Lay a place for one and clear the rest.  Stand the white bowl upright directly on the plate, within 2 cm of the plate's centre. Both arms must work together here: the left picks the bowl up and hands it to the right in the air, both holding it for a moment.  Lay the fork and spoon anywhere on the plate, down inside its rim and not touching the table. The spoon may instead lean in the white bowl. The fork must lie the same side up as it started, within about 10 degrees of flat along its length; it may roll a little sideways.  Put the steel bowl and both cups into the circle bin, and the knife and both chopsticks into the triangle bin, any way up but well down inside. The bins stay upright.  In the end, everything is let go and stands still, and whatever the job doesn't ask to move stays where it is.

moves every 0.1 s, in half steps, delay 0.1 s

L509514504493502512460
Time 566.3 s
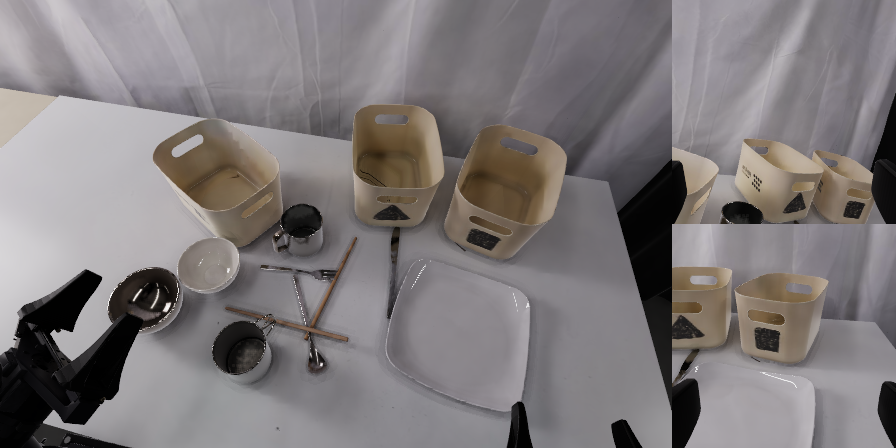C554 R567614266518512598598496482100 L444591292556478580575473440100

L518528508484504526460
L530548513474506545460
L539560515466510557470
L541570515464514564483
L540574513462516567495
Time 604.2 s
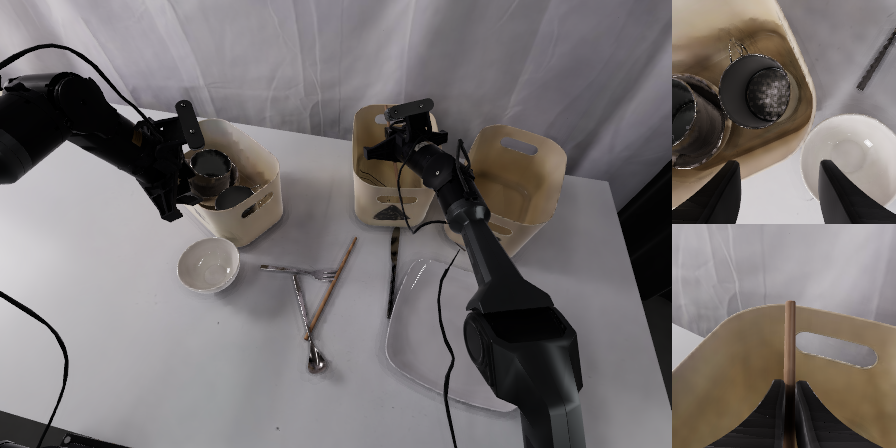C554 R531623398473535590596499529005 L446612347521593530536521409041

hold
R498506500
R498508500
R498508500
R498506500
R500506500
R500506500
R500504500
R500504500
R500504500
R500504500
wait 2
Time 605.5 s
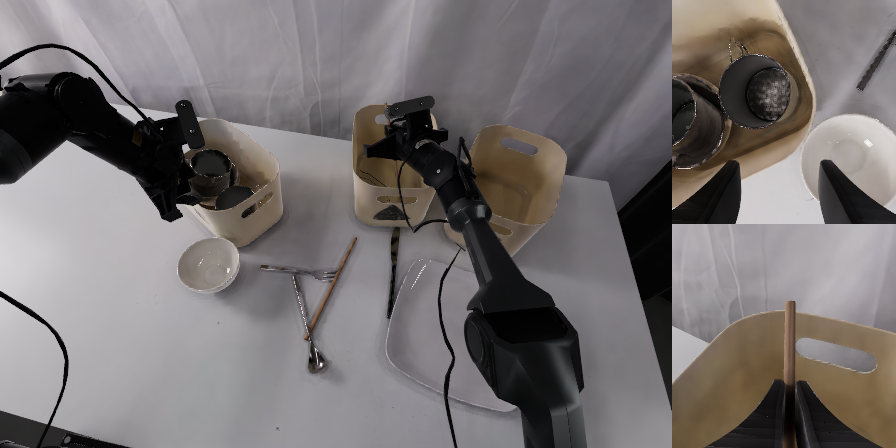C554 R531623398473535590596499529005 L446612347521593530536521409041

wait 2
R500500500500500500521
R500498500500500500521
R506490480500500500514
R511482460
R511454436496498499500
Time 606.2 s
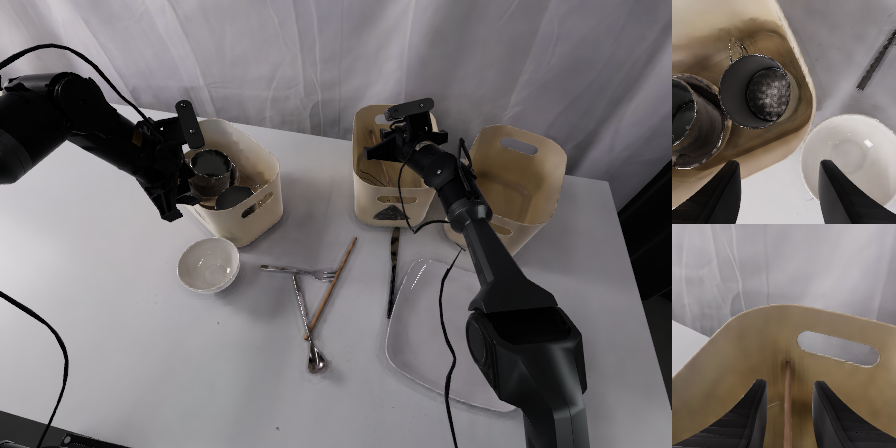C554 R531624394472538588595500530025 L446612347521593530536521409041

R511422423496498499500
R491418403485498497500
R467430387474494494500
R441466372461494493500
R423494364452494489500
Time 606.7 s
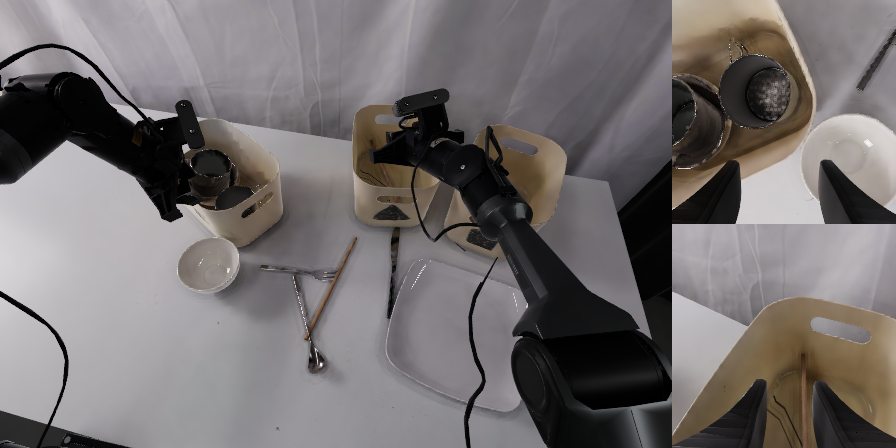C554 R529610375472549582595501532025 L446612347521593530536521409041

R414526362450496487500
R417546366447500486500
R421568377449504485500
R423582385449504483500
R427590392451506483500
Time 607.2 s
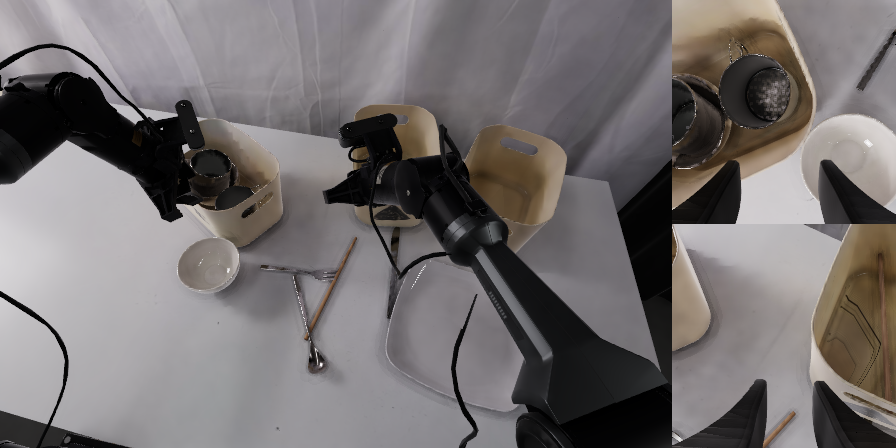C554 R509618348476577559594503534025 L446612347521593530536521409041

R430596395453506482500
R430604397453506482500
R430610397453506482500
R434604405455506482500
R438592412459506483500
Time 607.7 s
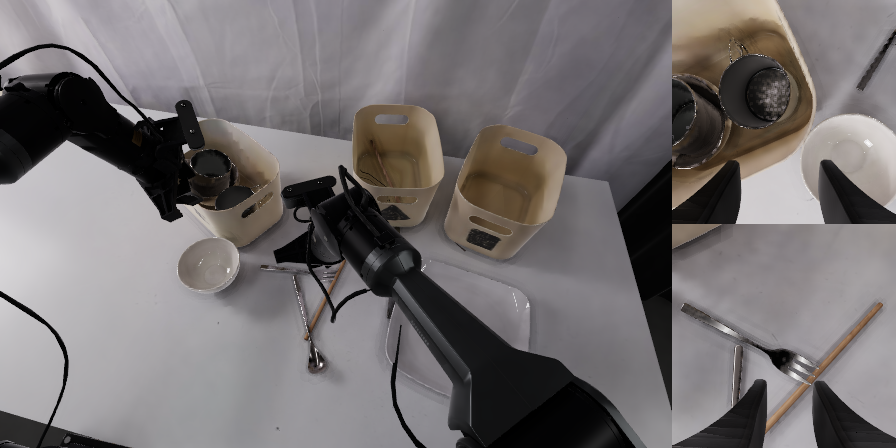C554 R494638327488594531595502530025 L446612347521593530536521409041

R448572430468506485500
R458558442472506488500
R475532465484504494500
R490512482493502497500
R496502493
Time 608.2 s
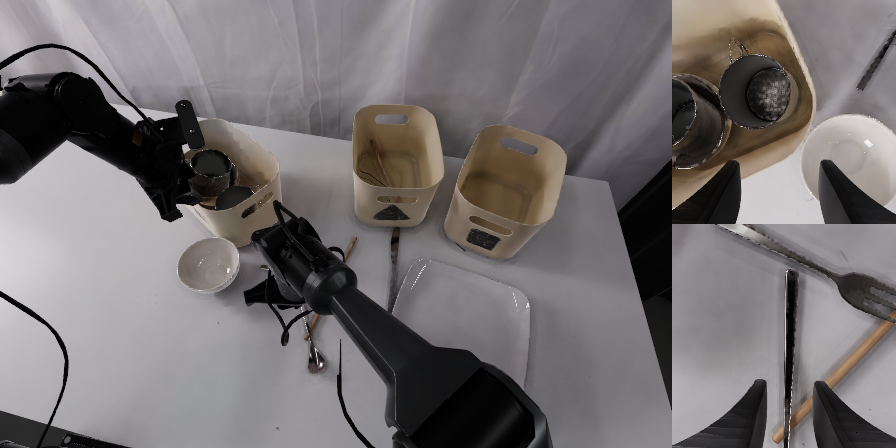C554 R487649317497599515596499528025 L446612347521593530536521409041

R497498497
R497498497
R497500497
R497500497
R497498497
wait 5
R502524501500502500500
R504548501
R505562503
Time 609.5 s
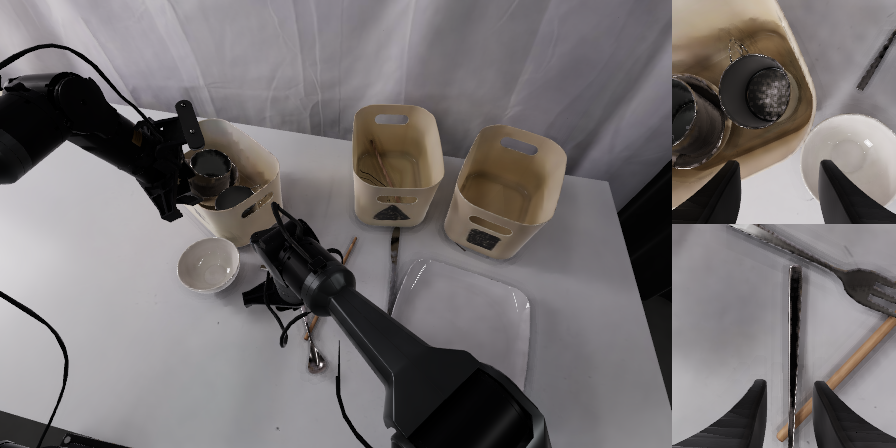C554 R486651316496599515596499527025 L446612347521593530536521409041

R503570505
R501562506
R502552508
R501534506
R503522505
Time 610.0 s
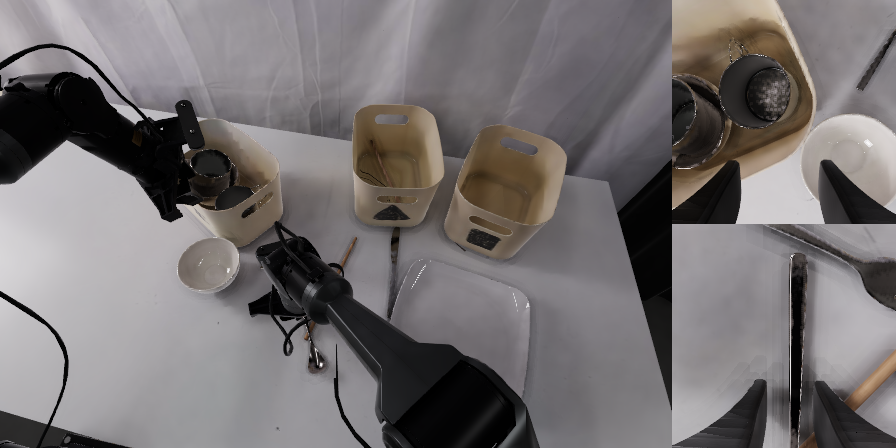C554 R486661316496599514596500527025 L446612347521593530536521409041

R503514503
R503512503
R505512503
R505512503
R505510503
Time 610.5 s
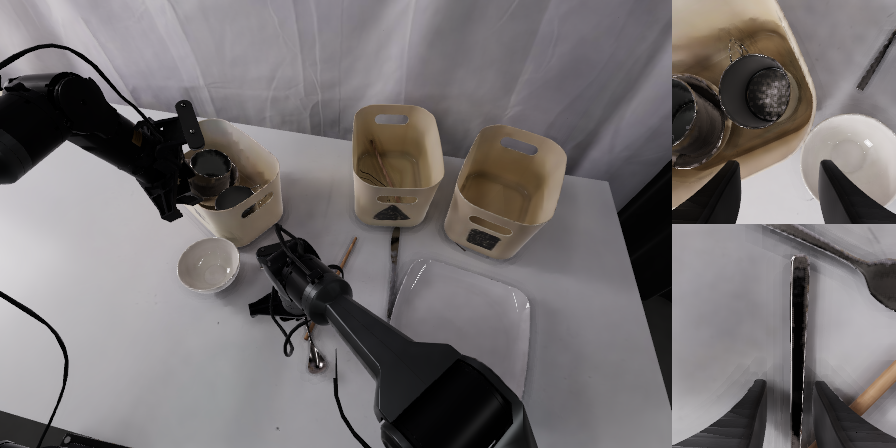C554 R486661316496599515596500527025 L446612347521593530536521409041

R505510503
R504508501500502498476
R504508501500502498476
R504508499498502499490
R506508499498500499495
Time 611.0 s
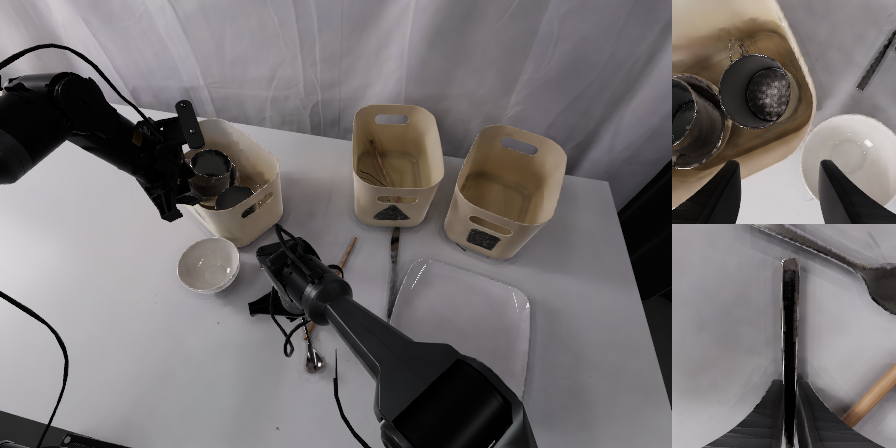C554 R486661317496599516597500526006 L446612347521593530536521409041

R506508499498500499495
R506508499498500499495
R506508499
R504506499
R504506499
R504506499
R504482499
R501458498500500500495
R518444498500506500495
R531432499502510501495
R570424502505524503495
